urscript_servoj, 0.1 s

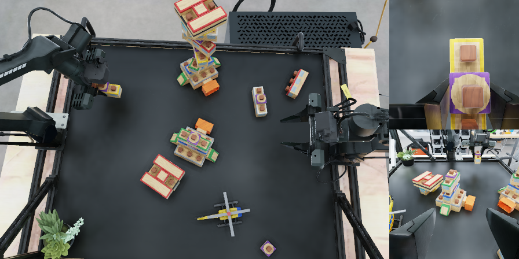R joints 0 14 22 -28 0 1, 3 -235 200, 1 94 -33, 100 -2 -1, 57. L joints 59 70 40 -49 22 62, 151 293 78, -5 -42 -91, -100 9 1, 31. Camera -223 -13 959, 28 2 -96, 5 -100 0
servoj([-0.0039, 0.2457, 0.3861, -0.4853, 0.0036, 0.0111]) # right
rq_move(73) # right
servoj([1.0348, 1.2161, 0.6956, -0.8485, 0.3828, 1.0737]) # left
rq_move(155) # left

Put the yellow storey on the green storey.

rq_move(71) # right
servoj([1.0347, 1.2155, 0.6951, -0.8476, 0.3819, 1.0730]) # left
rq_move(255) # left
